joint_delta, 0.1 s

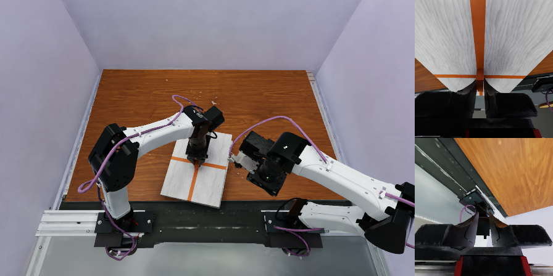R joints 52 68 59 -81 -1 -7, 85 -199 151, -1 -1 -100, 85 -53 0, 26. L joints -49 108 82 -61 0 -36, 207 44 78, 4 -5 -100, -21 -98 4, 14. Camera -118 20 844, 49 -1 -87, 0 -100 2

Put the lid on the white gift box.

R500500501500500500499 L498511508492506502486
